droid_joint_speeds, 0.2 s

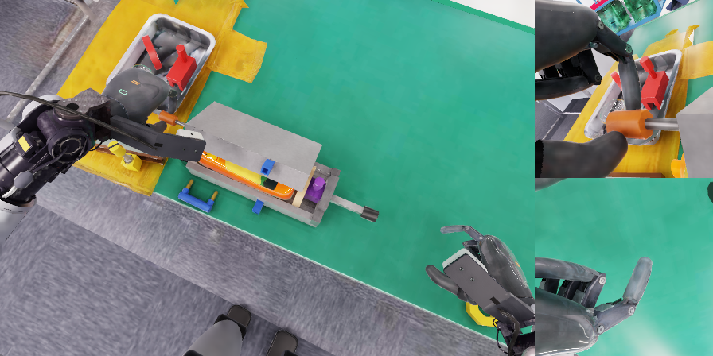R joints -24 -42 50 -96 0 2 13, 386 -183 133, 3 68 -73, 100 -4 0, 65, tips 45 104 135, 55 144 151, 32 95 72, 10 104 72, -13 111 70. L joints -5 45 -5 -111 -33 -42 19, 380 380 153, 11 0 -99, -99 -5 -11, 17, tips 38 -127 86, 44 -126 146, 18 -97 70, -3 -104 71, -18 -108 68. Camera 203 77 759, 25 12 -96, 45 -89 0

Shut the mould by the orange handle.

[0.00, 0.00, 0.00, 0.00, 0.00, 0.00, 0.00, 0.29, 0.000, 0.000, 0.000, 0.000, 0.000, 0.000, 0.000, 0.000, 0.000, 0.000, 0.000, 0.000, 0.000, 0.000, 0.000, 0.49, 0.01, 0.02, -0.08, -0.19, 0.36, -0.07, 0.87, 0.000, 0.000, 0.000, 0.000, 0.000, 0.000, 0.000, 0.000, 0.000, 0.000, 0.000, 0.000, 0.000, 0.000, 0.000]
